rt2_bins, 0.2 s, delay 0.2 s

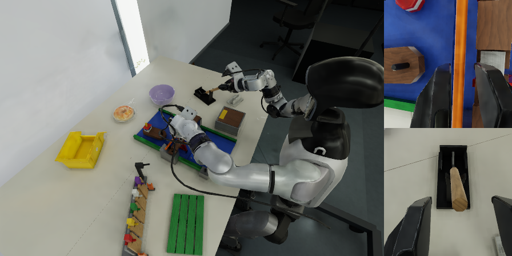R 359 -261 152, 79 -30 -53, -34 -94 1, 42. L 421 33 97, 29 -44 -85, -94 0 -33, 16. Camera 143 435 701, 31 -56 -77, -88 -48 0

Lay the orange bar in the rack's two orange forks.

0 128 128 128 128 128 128 126 128 128 126 127 127 129 223
